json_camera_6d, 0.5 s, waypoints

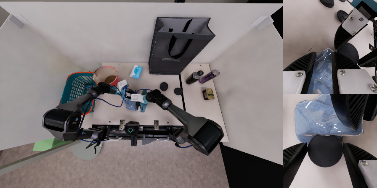R -16 69 648, -35 26 90, 11 -94 32, 73. L -68 2 656, 77 17 61, 34 69 -63, 29. Camera 690, 0 -28 -96
{"right": {"position": [-0.016, 0.069, 0.648], "rotation": [-0.929, -0.210, -0.304, 0.109, -0.942, 0.318], "gripper": 0.073}, "left": {"position": [-0.068, 0.002, 0.656], "rotation": [0.533, -0.697, -0.479, 0.340, 0.695, -0.634], "gripper": 0.029}}

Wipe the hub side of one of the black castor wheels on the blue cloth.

{"right": {"position": [-0.017, 0.061, 0.641], "rotation": [-0.922, -0.213, -0.322, 0.116, -0.948, 0.297], "gripper": 0.055}, "left": {"position": [-0.070, 0.004, 0.661], "rotation": [0.553, -0.691, -0.466, 0.346, 0.699, -0.625], "gripper": 0.028}}
